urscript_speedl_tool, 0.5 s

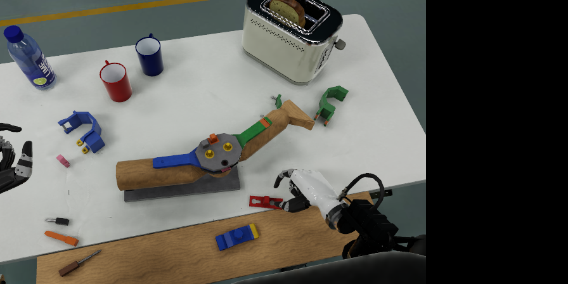R 148 805 283, -87 49 5, 4 -4 100, 33, tips -59 122 176, -65 177 194, -64 126 142, -82 132 131, -102 138 120. L -303 504 273, 79 -26 56, -61 -36 70, 20, tips 20 127 183, 22 184 193, 28 136 142, 50 141 136, 71 145 129. Camera 867, 0 89 46, 100 0 0

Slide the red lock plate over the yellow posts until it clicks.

speedl(in_tool([-0.012, -0.004, 0.014, 0.01, -0.02, 0.01]), a=5) # right
rq_move(173) # right
set_thumb([0.000, 0.000, 0.000]) # right
set_index([0.000, 0.000, 0.000]) # right
set_middle([0.000, 0.000, 0.000]) # right
set_ring([0.000, 0.000, 0.000]) # right
set_little([0.000, 0.000, 0.000]) # right
speedl(in_tool([0.000, 0.000, 0.000, 0.00, 0.00, 0.00]), a=5) # left
rq_move(185) # left
set_thumb([0.000, 0.000, 0.000]) # left
set_index([0.000, 0.000, 0.000]) # left
set_middle([0.000, 0.000, 0.000]) # left
set_ring([0.000, 0.000, 0.000]) # left
set_little([0.000, 0.000, 0.000]) # left
